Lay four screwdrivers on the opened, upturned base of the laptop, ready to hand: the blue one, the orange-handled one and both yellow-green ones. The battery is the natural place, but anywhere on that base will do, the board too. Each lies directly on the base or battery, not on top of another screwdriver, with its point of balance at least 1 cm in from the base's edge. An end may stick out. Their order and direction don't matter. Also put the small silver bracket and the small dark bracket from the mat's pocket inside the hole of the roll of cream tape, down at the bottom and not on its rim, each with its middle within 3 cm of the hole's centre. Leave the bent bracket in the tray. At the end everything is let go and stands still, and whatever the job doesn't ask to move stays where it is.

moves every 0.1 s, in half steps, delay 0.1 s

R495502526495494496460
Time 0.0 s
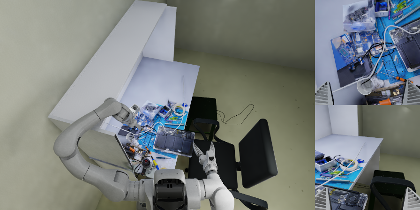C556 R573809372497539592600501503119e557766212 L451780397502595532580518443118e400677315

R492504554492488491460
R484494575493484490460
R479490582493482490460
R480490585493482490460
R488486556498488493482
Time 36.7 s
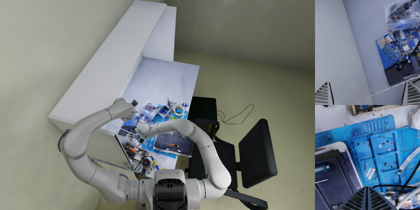C556 R481847404516595526415500552000e544735360 L433766412473582550567554449118e422657308

R534452538506498499500
R547476555507498498500
R553490559507498498500
R532494541506498499500
R535496541506498499500e518480503
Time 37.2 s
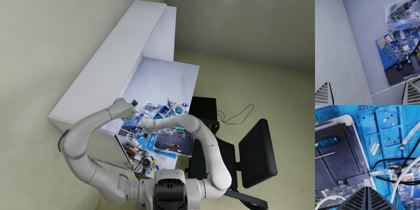C556 R490839412517594529415499552000e550728362 L433766412473582550567554449118e422657308

R545500551507496498500e522478504
R552496561507496498500
R531498538
R535498543506498499500
R545500553507496498500
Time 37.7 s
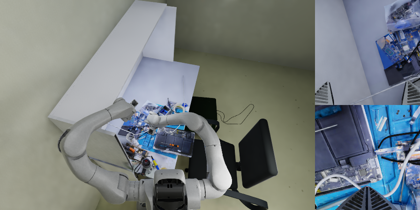C556 R499839422517593533413498550000e556725363 L433766412473582550567554449118e422657308

R555500563508498499500
R533498542506498499500
R536498542506498499500
R545500553507496498500
R556500562507498498500
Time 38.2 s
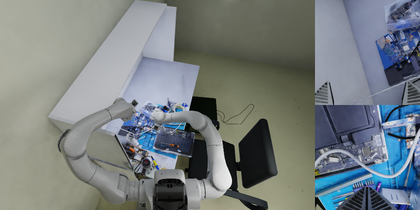C556 R508839433517591537412497548000e561724364 L433766412473582550567554449118e422657308

R535500541
R536502539504498498500
R545504551507496498500
R556504559507496498500
R535504536
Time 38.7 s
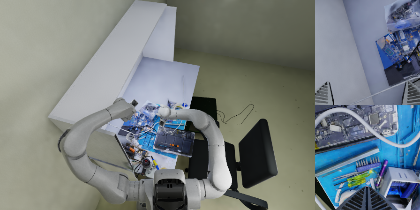C556 R519838445517589542412496547000e566725364 L433766412473582550567554449118e422657308

R538504536504498498500
R545506546507498498500
R557506557507498498500
R535506536
R535512536504498498500
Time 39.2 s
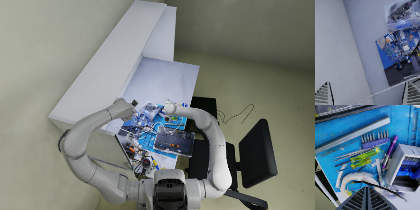C556 R528838456518587546411494545000e570727364 L433766412473582550567554449118e422657308

R543518547505496496500
R554520555505496496500
R533516532e511530498
R524536525504498498500e502544497
R521556525504498498500
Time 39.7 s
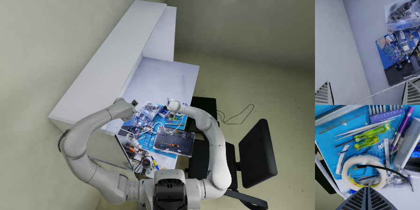C556 R537840467518585549410494543000e571733363 L433766412473582550567554449118e422657308

R523562527504496498500
R516552519
R510544513
R506540509
R504536505
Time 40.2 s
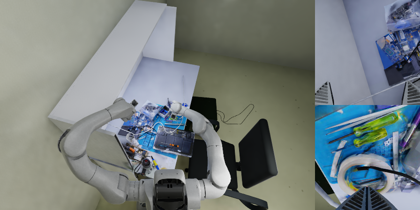C556 R541850473518584552410493543000e567744362 L433766412473582550567554449118e422657308

R503530502
R503526502
R503522502
R503520502
R502520501
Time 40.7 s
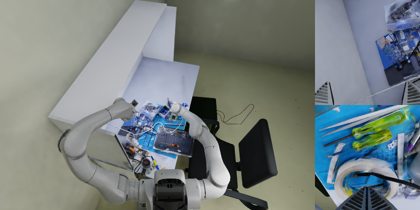C556 R541855474518584551410493543000e563752360 L433766412473582550567554449118e422657308

R502520501
R500518500
R498514499
R497510498
R497506498e508496503
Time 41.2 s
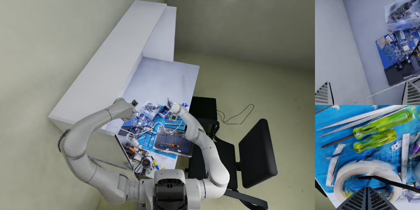C556 R542857475518584551410493542000e559758358 L433766412473582550567554449118e422657308

R497504498e511492506
R488492506e508494503
R492496504
R498496506
R499496504
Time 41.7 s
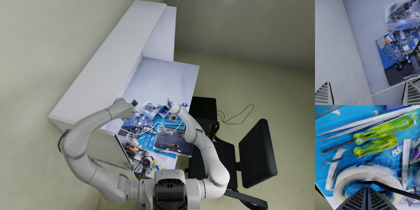C556 R542859474518584551409494542000e559757358 L433766412473582550567554449118e422657308

R496498502
R496500499e509500502
Re509500502
hold
hold
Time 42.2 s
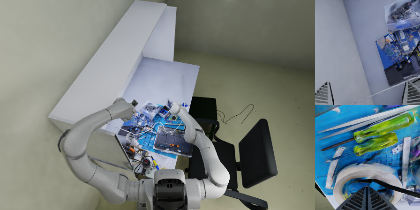C556 R542858474518584551409494542000e559757358 L433766412473582550567554449118e422657308

hold
hold
hold
hold
hold
R499502502501500498514
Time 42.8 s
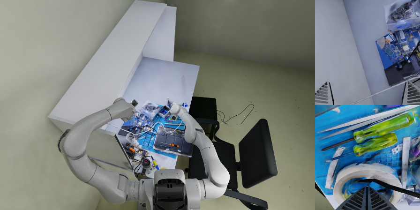C556 R542858474518584551409494542000e559756358 L433766412473582550567554449118e422657308

R499502502501500498509
R494474488500500500507e537414530
R492448477e556364542
R492404467500504500506e555344536
R487380460499508502506e543360519
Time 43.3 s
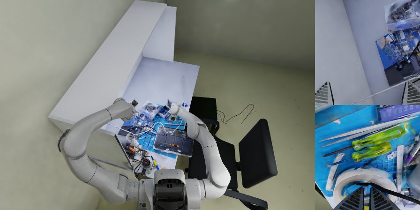C556 R539855470518585550409494541009e563745362 L433766412473582550567554449118e422657308

R474410458497510500500
R465450457496510502500
R457474453495508504500
R454484451496508502500
R451492449494508501500
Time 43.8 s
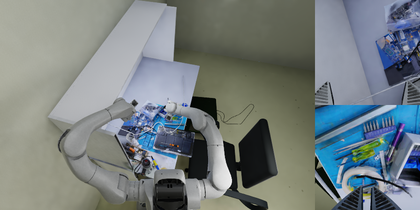C556 R531839459519586546412494548013e566725364 L433766412473582550567554449118e422657308

R449500445494506501500
R450500446494506501500
R449502445494508501500
R448500446496508502500
R449502445494506501500e478510499
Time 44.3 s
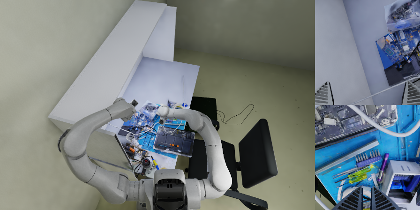C556 R518839446521589542415495553013e560723364 L433766412473582550567554449118e422657308

R450502443493506502500e478514499
R453508443493508502500
R451508441494508501500
R450506440494508501500
R448508439492508501500
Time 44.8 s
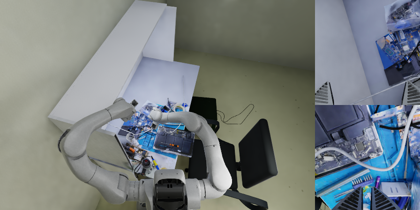C556 R505838433521591537419495558013e553724363 L433766412473582550567554449118e422657308

R450508440492506501500
R448506442494506501500
R450506440494508501500
R448508439493508502500
R450508440493508502500
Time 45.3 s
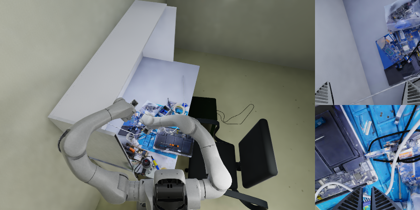C556 R492838419521593531422497563013e545727361 L433766412473582550567554449118e422657308

R450508440493508502500
R458534449492508501500e465548484
R470554460492508501500e470562483
R479560467494508501500
R483544475494506501500
